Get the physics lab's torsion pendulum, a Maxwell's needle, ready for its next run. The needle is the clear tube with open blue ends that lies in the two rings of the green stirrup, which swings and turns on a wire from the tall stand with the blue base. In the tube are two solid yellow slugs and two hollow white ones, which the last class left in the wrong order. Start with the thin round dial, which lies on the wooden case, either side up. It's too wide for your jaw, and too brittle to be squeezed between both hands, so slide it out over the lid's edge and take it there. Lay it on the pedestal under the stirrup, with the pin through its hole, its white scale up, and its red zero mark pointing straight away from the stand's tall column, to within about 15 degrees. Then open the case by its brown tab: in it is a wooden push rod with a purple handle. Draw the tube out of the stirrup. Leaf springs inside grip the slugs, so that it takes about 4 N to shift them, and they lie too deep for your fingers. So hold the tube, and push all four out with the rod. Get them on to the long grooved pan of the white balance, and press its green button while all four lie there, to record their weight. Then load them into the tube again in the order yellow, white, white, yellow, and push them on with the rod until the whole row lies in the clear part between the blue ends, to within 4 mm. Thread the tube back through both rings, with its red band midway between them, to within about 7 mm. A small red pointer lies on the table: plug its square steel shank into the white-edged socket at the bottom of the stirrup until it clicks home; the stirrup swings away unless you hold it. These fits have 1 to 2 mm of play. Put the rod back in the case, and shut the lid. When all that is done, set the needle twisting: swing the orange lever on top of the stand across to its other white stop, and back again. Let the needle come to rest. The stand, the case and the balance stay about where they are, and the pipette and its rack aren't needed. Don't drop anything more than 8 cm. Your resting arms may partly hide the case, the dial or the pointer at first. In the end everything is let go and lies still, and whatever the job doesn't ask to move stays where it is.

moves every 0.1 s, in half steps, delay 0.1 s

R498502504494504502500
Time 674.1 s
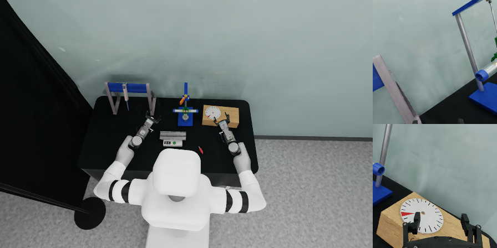C561 R559800435475506597590464526070e590779295 L449804441538509592585536461070e397779307

R495506510488508505500
R487504521478514509500
R486506527471520514500
R480498531471522514500
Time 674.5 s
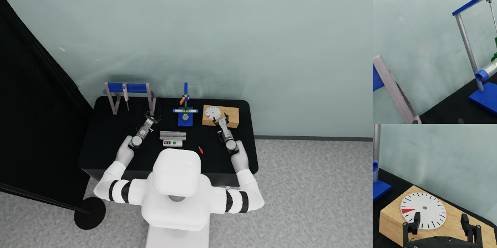C561 R559803437483519597593471522070e588780297 L449804441538509592585536461070e397779307

R480500533469522514500
R480500535469522516500
R480498535469524516500
R482504535467524514500
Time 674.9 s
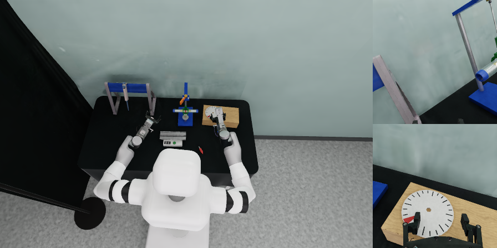C561 R556806443496542591598485511070e578782307 L449804441538509592585536461070e397779307

R480502535469524516500
R482502535469524516500
R482506533469522516500
R486500529477516511500
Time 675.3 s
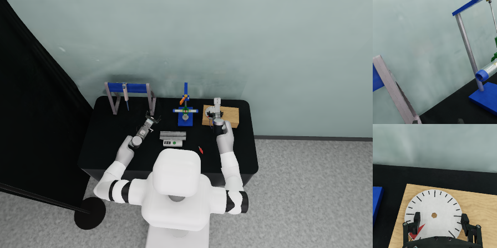C561 R552810448506563577600496496070e565780321 L449804441538509592585536461070e397779307

R489498521484512509500
R495498510492506504500
R498498504e505492510
Re510496503
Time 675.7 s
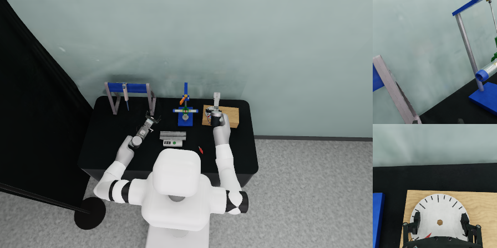C561 R550810452507571570599500490070e557776329 L449804441538509592585536461070e397779307

R504498502
hold
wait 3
R501502516
R502506530
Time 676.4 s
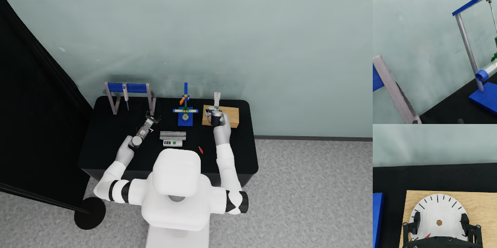C561 R551810452508571570599500489070e558775331 L449804441538509592585536461070e397779307

R503508550
R504510564
R505514550
R504516530e502462530
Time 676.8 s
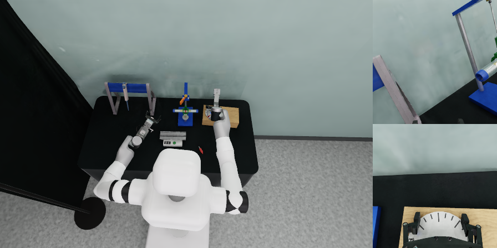C561 R551812462507571570599500489070e558768338 L449804441538509592585536461070e397779307

R501520512e507480514
R506516504
R503510490
R501508476
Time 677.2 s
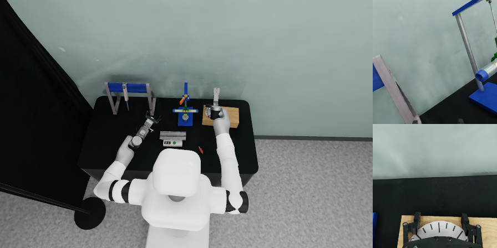C561 R551814465508570571599500490070e558764340 L449804441538509592585536461070e397779307

R498510462
R496508456
R495510452
R495510450
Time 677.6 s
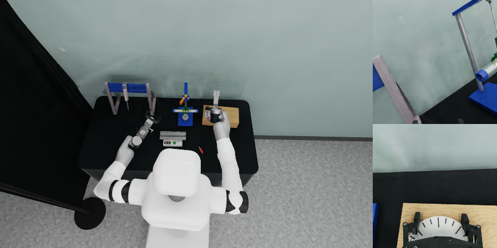C561 R551814459508570571599499489070e560770335 L449804441538509592585536461070e397779307

R496510458
R498510466e518518473
R499500480e519506487
R501490490
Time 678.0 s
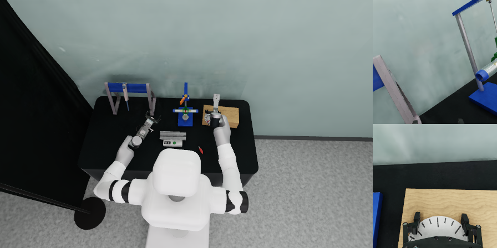C561 R550814452507570571599500489070e562775329 L449804441538509592585536461070e397779307

R499478490501492490500
R499470486507488484500
R496476470516478467488
R493482454521468453488
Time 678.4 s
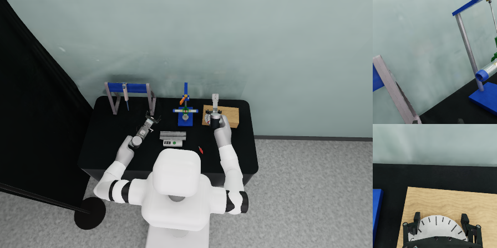C561 R551809450510566574599491495068e567776327 L449804441538509592585536461070e397779307

R491490444521464447483
R491488446521464447489
R489494447519466447486
R491498446519468447490
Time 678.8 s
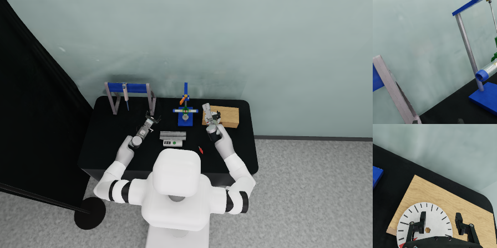C561 R550804441513548587588454513049e581776317 L449804441538509592585536461070e397779307

R491512446519474443492
R493526448519480439500
R487536449517482439495
R489536449519484441500
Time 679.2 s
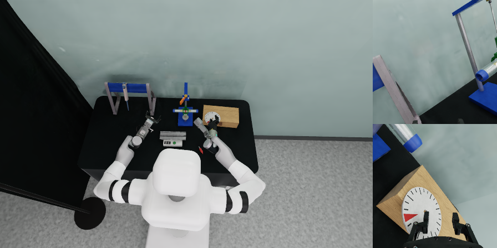C561 R549805432514528595557419516040e591773311 L449804441538509592585536461070e397779307

R493538450519486441494
R495542450517486439500
R498542468515490447500
R501542484513494455500
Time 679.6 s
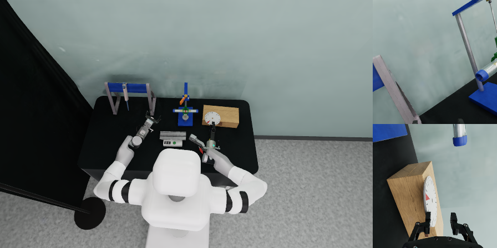C561 R547810423512507599517402505034e592773310 L449804441538509592585536461070e397779307

R500528502507498474500
R501516514501500490500
R501502512
hold
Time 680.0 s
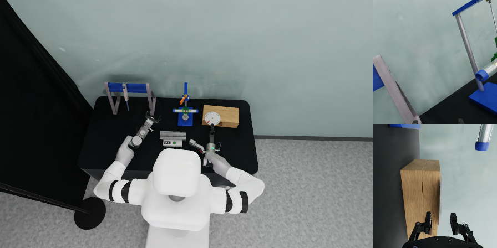C561 R548815423511501599500400501034e589774311 L449804441538509592585536461070e397779307

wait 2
R500500502
R500500506
R501498514502498500488
R501498518502498500488
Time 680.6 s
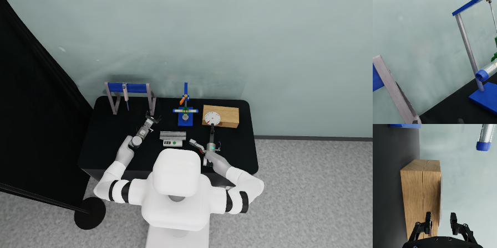C561 R547815424510500599500400500032e589774312 L449804441538509592585536461070e397779307

R503500518500500500484
R501500518500500500490
R501500512500500500481
R500500506500500500485
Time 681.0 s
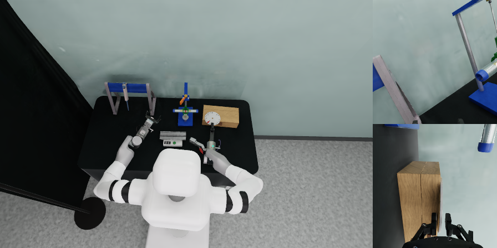C561 R548815428510500600500400500011e588774314 L449804441538509592585536461070e397779307

R500500502500500500494
hold
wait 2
R500490500
R500482500
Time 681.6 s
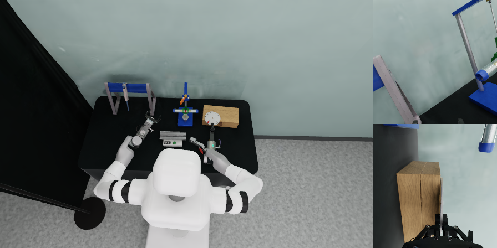C561 R548815428510500600500400500004e588774314 L449804441538509592585536461070e397779307

R500480502
R500484500
R500490500
R500496500
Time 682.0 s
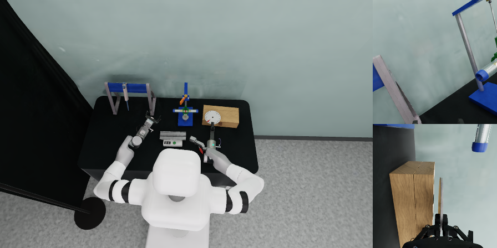C561 R548812428510500600500400500004e589773314 L449804441538509592585536461070e397779307

hold
hold
R480498495500492500497
R459496490500482500497
R421494480500464500497
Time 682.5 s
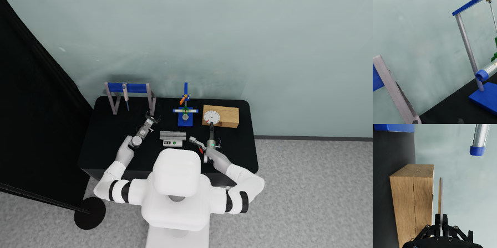C561 R545812428506500600500400500004e590772314 L449804441538509592585536461070e397779307

R396492476500450500497
R393494490500446500497
R402494508502448498497
R416494531502450498497
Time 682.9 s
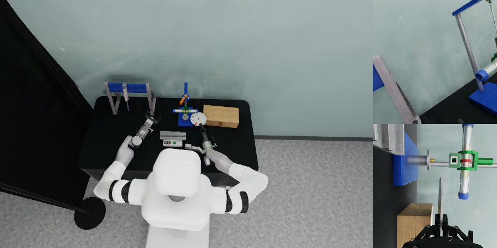C561 R524811424471500596501400500004e592768318 L449804441538509592585536461070e397779307

R422496544500452498497
R446500545502466498497
R462504538502476500497
R479510519502488500497
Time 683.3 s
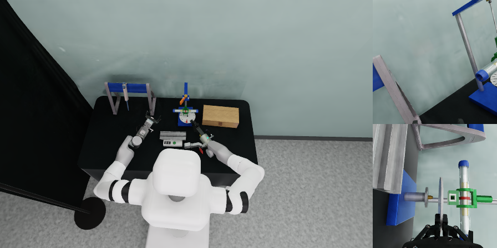C561 R509811431443500582501400500004e587765326 L449804441538509592585536461070e397779307

R495506512
R498508502
R498504500
hold
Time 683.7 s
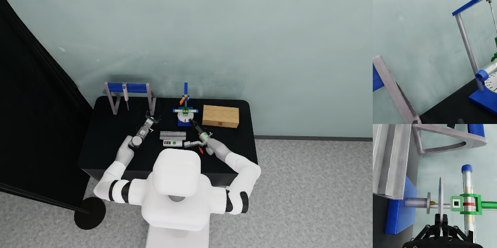C561 R508812434441499580500400499004e584766329 L449804441538509592585536461070e397779307

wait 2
R500504498
R500506498
R498508498
R498510498
R500512498
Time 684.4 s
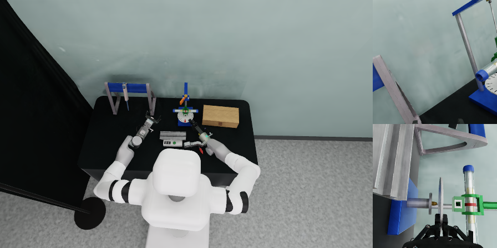C561 R507813433440499580500400499004e583766329 L449804441538509592585536461070e397779307

R500512500
R500508500
hold
hold
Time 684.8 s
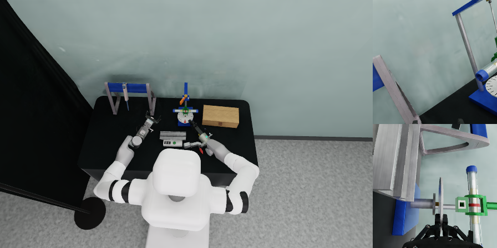C561 R507815433440499580500400499004e582767329 L449804441538509592585536461070e397779307

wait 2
R500502500500500500509
R500504500
R500506500
R500508500
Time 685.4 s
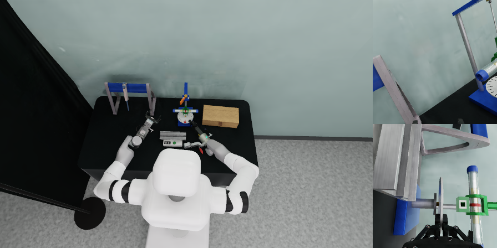C561 R507816433440499580500400499004e582767329 L449804441538509592585536461070e397779307

R500506500
R500506500498500500500
hold
hold
